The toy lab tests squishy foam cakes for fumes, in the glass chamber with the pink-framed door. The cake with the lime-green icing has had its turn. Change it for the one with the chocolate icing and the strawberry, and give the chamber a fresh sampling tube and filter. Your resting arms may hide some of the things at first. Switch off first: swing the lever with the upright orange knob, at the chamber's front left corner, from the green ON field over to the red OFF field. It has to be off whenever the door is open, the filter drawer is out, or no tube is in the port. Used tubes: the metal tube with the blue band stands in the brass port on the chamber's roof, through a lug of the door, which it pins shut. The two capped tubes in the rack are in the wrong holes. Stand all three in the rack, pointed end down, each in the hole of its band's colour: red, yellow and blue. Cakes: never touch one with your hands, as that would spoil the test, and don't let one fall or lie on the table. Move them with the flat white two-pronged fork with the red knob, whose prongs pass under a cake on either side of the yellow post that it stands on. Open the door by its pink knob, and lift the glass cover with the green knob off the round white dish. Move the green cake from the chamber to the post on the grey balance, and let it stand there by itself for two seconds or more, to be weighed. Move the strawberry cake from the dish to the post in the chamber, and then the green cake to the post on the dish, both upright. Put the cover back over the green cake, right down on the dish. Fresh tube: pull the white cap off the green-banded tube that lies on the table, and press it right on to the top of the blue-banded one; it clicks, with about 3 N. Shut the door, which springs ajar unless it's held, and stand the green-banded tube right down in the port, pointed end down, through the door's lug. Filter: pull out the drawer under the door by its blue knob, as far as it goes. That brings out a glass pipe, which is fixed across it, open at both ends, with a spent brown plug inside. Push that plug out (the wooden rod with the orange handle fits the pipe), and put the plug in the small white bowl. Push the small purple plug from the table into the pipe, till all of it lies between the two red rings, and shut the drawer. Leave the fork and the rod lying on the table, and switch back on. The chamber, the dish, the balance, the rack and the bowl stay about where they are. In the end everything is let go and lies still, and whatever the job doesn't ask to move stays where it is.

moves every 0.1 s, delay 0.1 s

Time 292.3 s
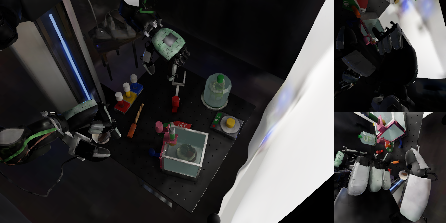C560 R460670324534593484457500410038 L494681392476581446588495452048

hold
hold
hold
hold
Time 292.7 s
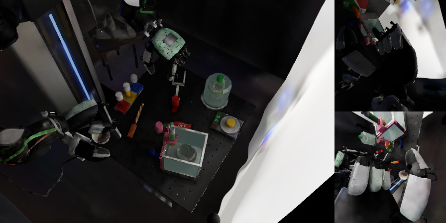C560 R460670324534593484457500410038 L494681392476581446588495452048

hold
hold
hold
hold
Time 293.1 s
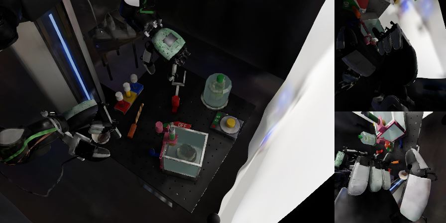C560 R460670324534593484457500410038 L494681392476581446588495452048

done
